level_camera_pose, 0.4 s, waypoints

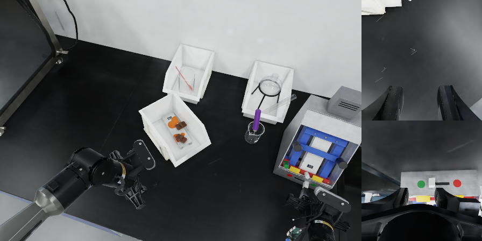R 404 730 194, 38 56 74, -88 -1 47, 38. L -112 647 211, 28 95 16, 52 -1 -85, 29. Camera 790, 0 84 54, 100 -1 0
R601683298538556574412499547038 L472662303528595516552499415029

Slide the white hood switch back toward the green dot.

R594678289535557574410501543038 L472662303528595516552499415030
